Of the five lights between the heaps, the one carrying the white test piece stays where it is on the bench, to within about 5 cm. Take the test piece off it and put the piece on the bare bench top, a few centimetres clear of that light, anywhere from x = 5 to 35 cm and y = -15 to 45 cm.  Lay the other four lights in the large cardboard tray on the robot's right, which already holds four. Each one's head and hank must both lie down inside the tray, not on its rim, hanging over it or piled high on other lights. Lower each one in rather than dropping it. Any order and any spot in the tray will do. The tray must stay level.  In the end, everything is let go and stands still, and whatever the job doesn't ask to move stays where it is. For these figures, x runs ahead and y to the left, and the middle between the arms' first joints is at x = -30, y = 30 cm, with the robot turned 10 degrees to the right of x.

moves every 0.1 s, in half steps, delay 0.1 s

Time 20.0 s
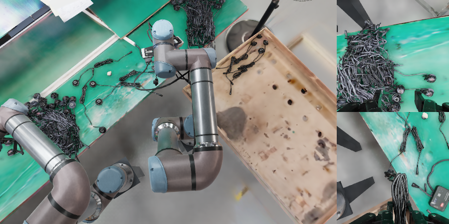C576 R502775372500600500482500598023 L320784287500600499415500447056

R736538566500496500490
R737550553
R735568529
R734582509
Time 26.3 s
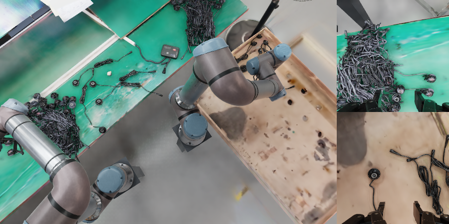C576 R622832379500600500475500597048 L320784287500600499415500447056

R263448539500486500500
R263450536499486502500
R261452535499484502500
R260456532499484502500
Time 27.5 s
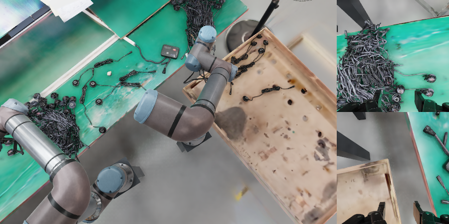C576 R535817391500600500456500590048 L320784287500600499415500447056

R255490506500486500500
R256496501499486502500
R255500498500488500500
R256504497500488500500
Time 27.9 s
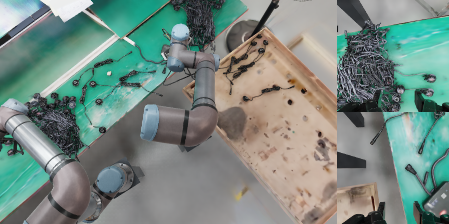C576 R506816392500600500450500587048 L320784287500600499415500447056

R257508495500490500500
R268512492500492500500
R281514491
R305514489
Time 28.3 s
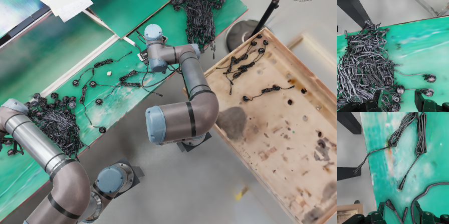C576 R478817392500600500446500584048 L320784287500600499415500447056

R326514490
R358512491
R380512493
R419508495
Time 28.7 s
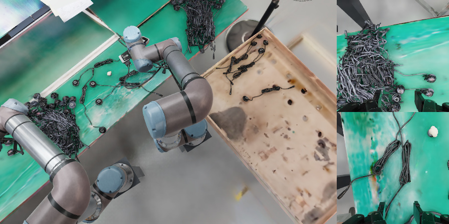C576 R458818391500600500446500584048 L320784287500600499415500447056

R448506497
R472504499
R486502501
R493502500
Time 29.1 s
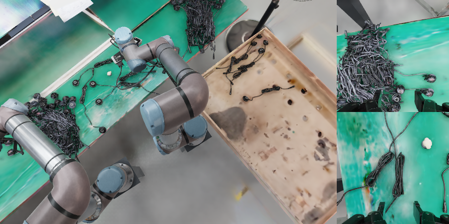C576 R452819390500600500446500584048 L320784287500600499415500447056

hold
hold
hold
hold
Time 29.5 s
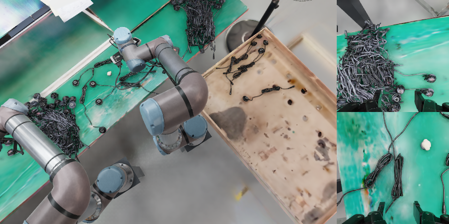C576 R451819390500600500446500584048 L320784287500600499415500447056

hold
R494516494500502500500
R484530488500504500500
R472556481500508500500
R462576474500510500500
R465592476500508500500
R469602479500506500500
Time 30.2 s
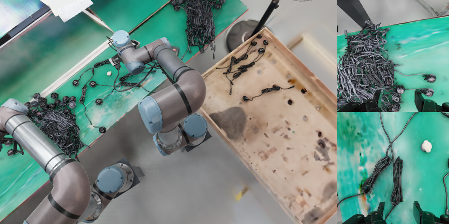C576 R447826388500600500449500586048 L320784287500600499415500447056

R479598485
R487594490
R494578491
R497566493
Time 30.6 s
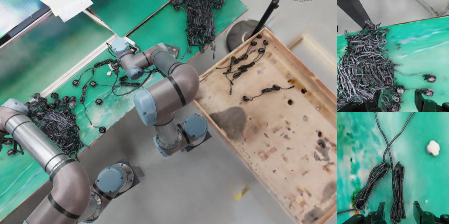C576 R445837387500600500450500587048 L320784287500600499415500447056

R499546495
R499528497
R499516497
R501508498
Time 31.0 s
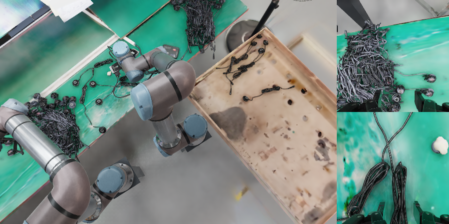C576 R445842387500600500450500587048 L320784287500600499415500447056

R501504498
R501504498
hold
R501502498500500500460
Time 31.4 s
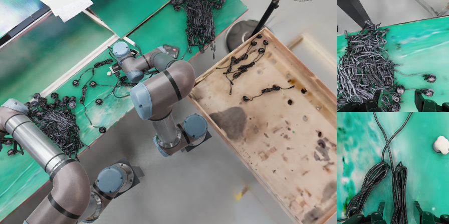C576 R445843387500600500450500587048 L320784287500600499415500447056

R501500498500500500460
R501498498500500500460
hold
R498482499500500500464
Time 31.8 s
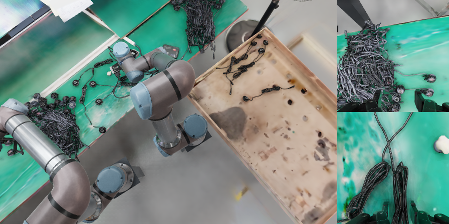C576 R445843386500600500450500587026 L320784287500600499415500447056

R498464499500500500474
R497436498500500500475
R494412499500500500475
R489382491
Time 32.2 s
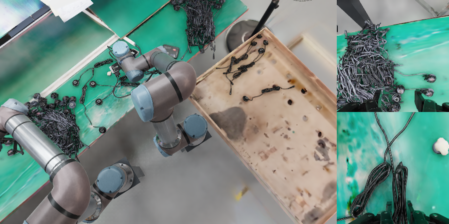C576 R445838386500600500450500587026 L320784287500600499415500447056

R485360486
R470338468
R458322453
R441320431
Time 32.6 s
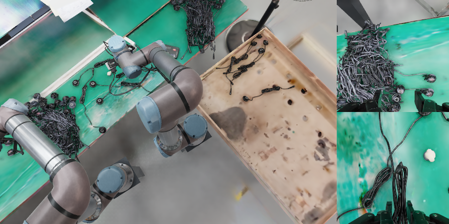C576 R442821384500600499450501587026 L320784287500600499415500447056

R426322413
R425322408
R428322411
R439330423
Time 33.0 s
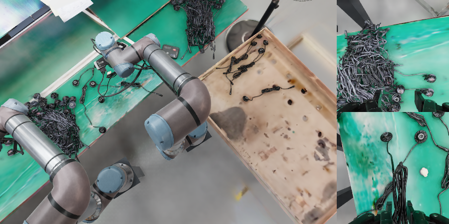C576 R434800374500600499450501587026 L320784287500600499415500447056

R451336438
R462356451
R471374463
R480410476
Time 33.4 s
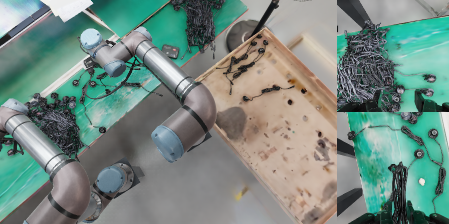C576 R428782366500600499450501587026 L320784287500600499415500447056

R488440486
R494466491
R498482496
R498490499
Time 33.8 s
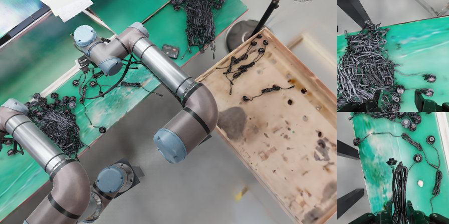C576 R427775364500600499450501587026 L320784287500600499415500447056

R498492499
R499494502
hold
hold
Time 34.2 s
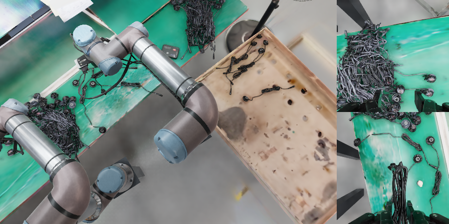C576 R427774364500600500450500587026 L320784287500600499415500447056

hold
hold
hold
R517502503
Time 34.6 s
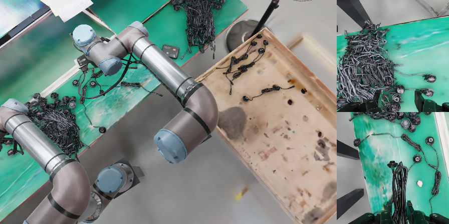C576 R426774364500600500450500587026 L320784287500600499415500447056

R531502507
R554502512
R572504516
R594504522
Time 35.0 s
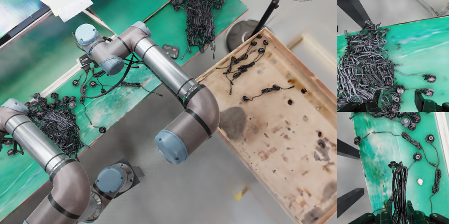C576 R431774366500600500450500587026 L320784287500600499415500447056

R611504525
R632504529500504500490
R649502532
R669502537500508500490
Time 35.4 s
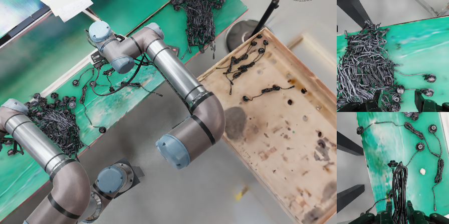C576 R445774369500600500451500587026 L320784287500600499415500447056

R686504541500508500490
R702504546500510500490
R714504548500512500490
R721504548500512500490
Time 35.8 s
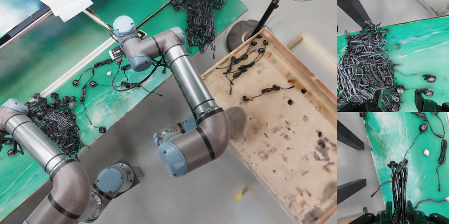C576 R467774375500600500454499589026 L320784287500600499415500447056

R727504547498514499490
R730508542498514499490
R731512535498514499490
R735518526500516500490
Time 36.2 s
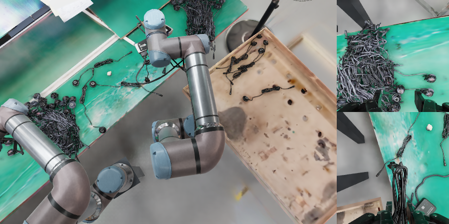C576 R495774381500600500459500591026 L320784287500600499415500447056

R737524515500516500490
R736532501500516500490
R733538490500516500490
R729548473500516500490
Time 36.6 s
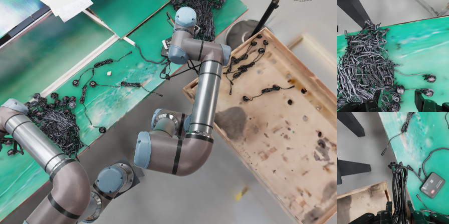C576 R523777384500600500465500594026 L320784287500600499415500447056

R726554460500516500490
R720564442500514500490
R714570429500514500490
R704580411500514500490
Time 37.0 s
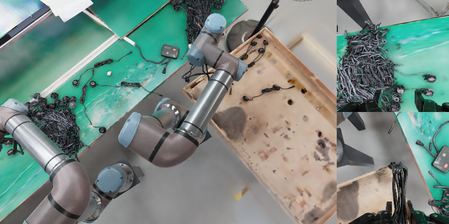C576 R551783379500600501472500596026 L320784287500600499415500447056

R695586399500512500490
R687592385500512500490
R680596378500512500490
R678600377499510502490
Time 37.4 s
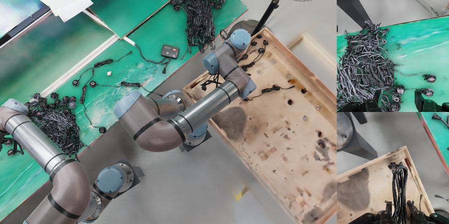C576 R575794367501600501477499597026 L320784287500600499415500447056

R677604378499508502490
R680608389
R685612400
R690616419
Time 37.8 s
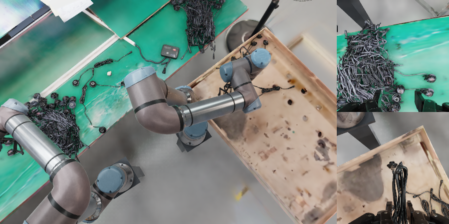C576 R597806353500600500480500598026 L320784287500600499415500447056

R694618435
R695622460
R700622479
R701624501
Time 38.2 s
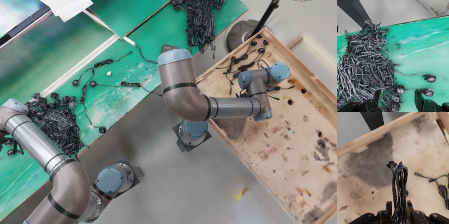C576 R620819347500600500480500598026 L320784287500600499415500447056

R702626515
R700626528
R699626535
R688624537
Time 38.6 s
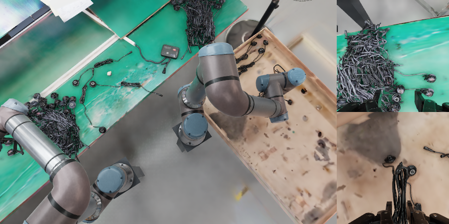C576 R645834348500600500480500598026 L320784287500600499415500447056

R678620538
R655622534
R636622531
R608620523
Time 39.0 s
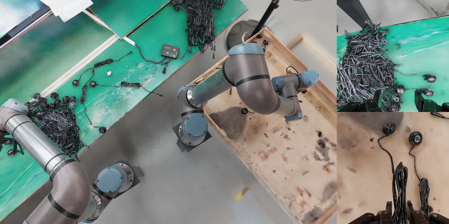C576 R666848353500600500480500598026 L320784287500600499415500447056

R585618519
R562610514
R543600510
R528584508
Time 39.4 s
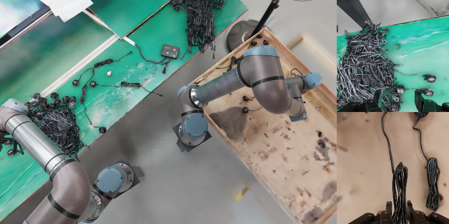C576 R676861355500600500480500598026 L320784287500600499415500447056

R517572506
R510550503
R505532503
R502520504
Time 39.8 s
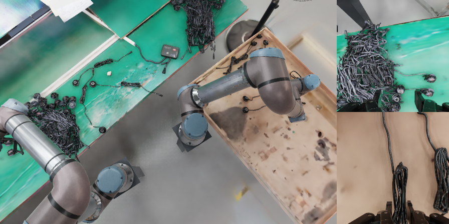C576 R678869355500600500480500598026 L320784287500600499415500447056

R501512503
R499506502
R499504502
hold
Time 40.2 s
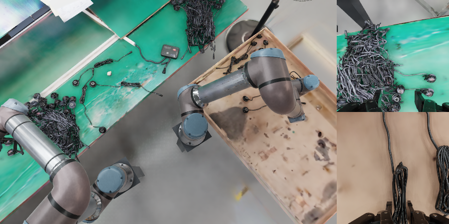C576 R678870355500600500480500598026 L320784287500600499415500447056

R499502502500498500523
R500500500500500500523
R500498500500500500523
R500498500500500500523
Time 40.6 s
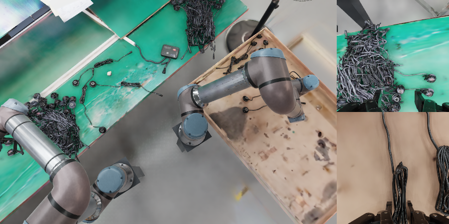C576 R678870355500600500480500598029 L320784287500600499415500447056

R500482500500500500519
R500464500
R497436501
R495410501
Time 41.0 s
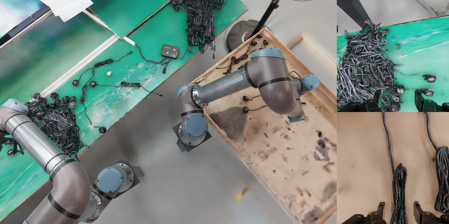C576 R678868355500600500480500598048 L320784287500600499415500447056

R478384505
R463364510
R422356520
R389352528
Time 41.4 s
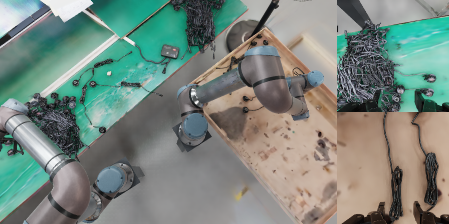C576 R675854356500600500480500598048 L320784287500600499415500447056

R347370540
R317392548500502500500
R293414555500504500500
R280432558
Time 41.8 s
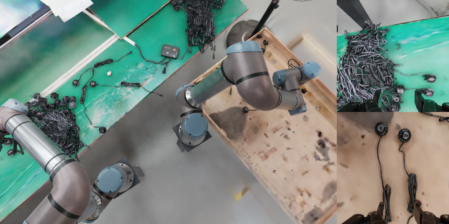C576 R657839362500600500480500598048 L320784287500600499415500447056

R273442558500508500500
R268448558500508500500
R267450560500510500500
R267452560500510500500
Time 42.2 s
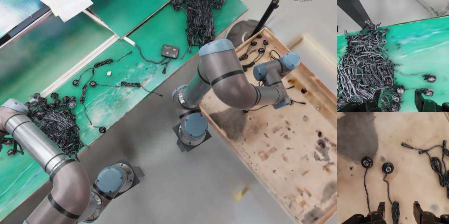C576 R630831369500600500483500599048 L320784287500600499415500447056

R267454560500510500500
R268454558500510500500
R266456554500510500500
R265456551500510500500
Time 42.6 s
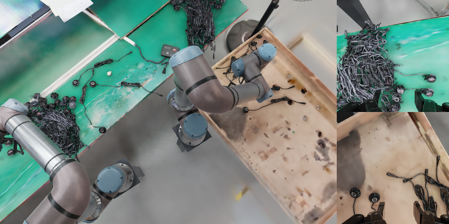C576 R602826377500600500487500599048 L320784287500600499415500447056

R264458546500510500500
R262462540500510500500
R260466532500510500500
R259468527499510502500
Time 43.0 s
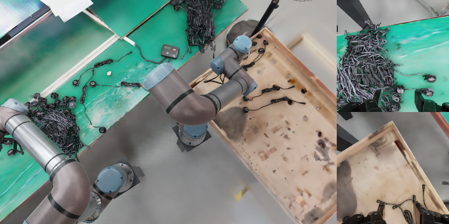C576 R574820383501600500491500600048 L320784287500600499415500447056

R258474517499510502500
R258476509499510502500
R256482501500510500500
R255484494500510500500
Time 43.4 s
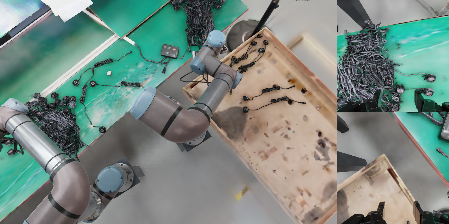C576 R545817386500600500495500600048 L320784287500600499415500447056

R256490485500510500500
R257494476500510500500
R259498468500510500500
R260500464500508500500
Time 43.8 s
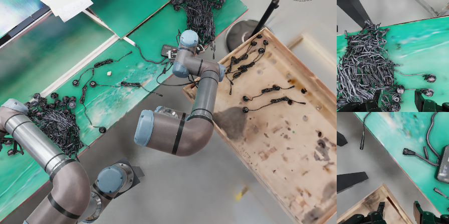C576 R515816384500600500499500600048 L320784287500600499415500447056

R262504456500508500500
R265508451500506500500
R279510447
R292512446
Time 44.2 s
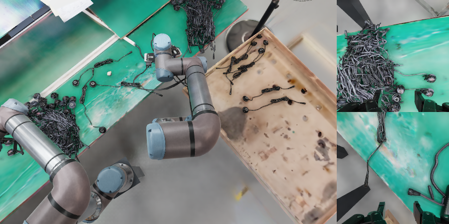C576 R487817380500600500502500600048 L320784287500600499415500447056

R316512449
R335512451
R365510460
R388510465
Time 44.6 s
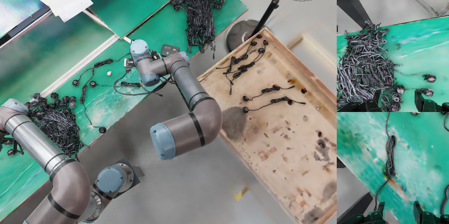C576 R465818374500600500503500600048 L320784287500600499415500447056

R423506477
R451504484
R475502492
R488500497
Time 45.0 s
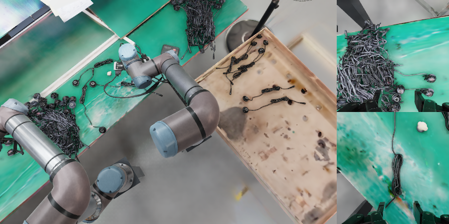C576 R456819371500600500503500600048 L320784287500600499415500447056

R494500499
hold
hold
hold
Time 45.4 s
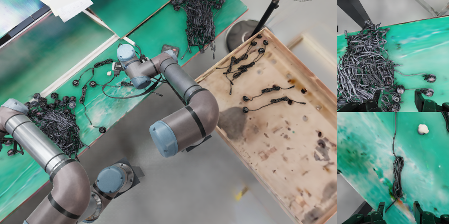C576 R455819371500600500503500600048 L320784287500600499415500447056

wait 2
R487514502500502500500
R473528502
R453550504500506500500
R437568504502508501500
R440586503502508501500
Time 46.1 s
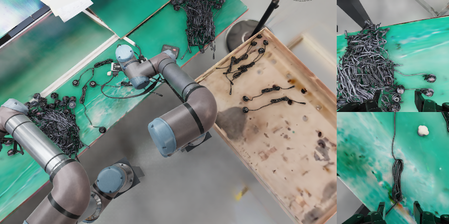C576 R452823371500600500504500600048 L320784287500600499415500447056

R445598502
R462600500
R476598497
R488584497
